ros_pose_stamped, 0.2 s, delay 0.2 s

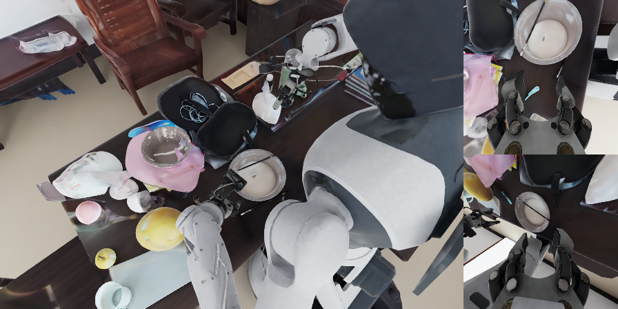R 362 -112 295, 9 42 -90, 19 -90 -40, 50. L 244 215 167, 24 -66 -71, -97 -18 -16, 59. Camera 15 410 982, 38 -33 -87, -65 -76 0
right_pose: {position: {x: 0.3621, y: -0.1123, z: 0.2954}, orientation: {x: -0.971, y: -0.081, z: -0.065, w: 0.213}}
right_gripper: {position: 0.0496}
left_pose: {position: {x: 0.2442, y: 0.2148, z: 0.1673}, orientation: {x: 0.692, y: -0.615, z: 0.333, w: 0.180}}
left_gripper: {position: 0.0593}

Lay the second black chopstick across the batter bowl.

right_pose: {position: {x: 0.3656, y: -0.1173, z: 0.3025}, orientation: {x: -0.971, y: -0.063, z: -0.069, w: 0.221}}
right_gripper: {position: 0.0498}
left_pose: {position: {x: 0.2099, y: 0.1918, z: 0.1384}, orientation: {x: 0.636, y: -0.670, z: 0.325, w: 0.203}}
left_gripper: {position: 0.0499}
